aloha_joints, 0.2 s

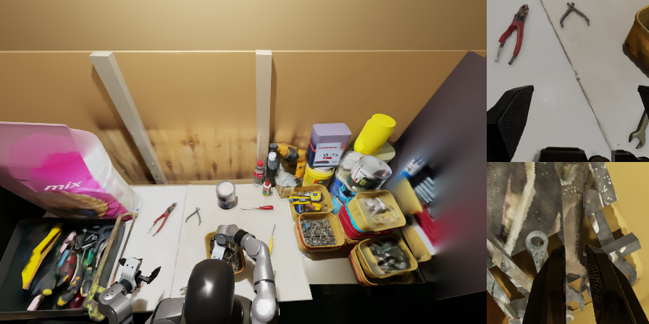R joints -92 -12 102 43 10 -29 59, 256 35 38, -16 11 -98, 21 97 8, 14. L joints 23 39 73 -46 -19 72 -79, 160 291 187, 76 -27 -59, -31 -95 4, 82. Camera -50 -61 1051, 66 0 -75, 3 -100 2
[0.396, 0.676, 1.280, -0.802, -0.325, 1.248, -1.383, 1.00, -1.614, -0.208, 1.781, 0.755, 0.173, -0.509, 1.036, 0.17]

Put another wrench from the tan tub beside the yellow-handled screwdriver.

[0.396, 0.676, 1.280, -0.802, -0.325, 1.248, -1.383, 1.00, -1.658, -0.259, 1.765, 0.670, 0.211, -0.472, 1.087, 0.01]
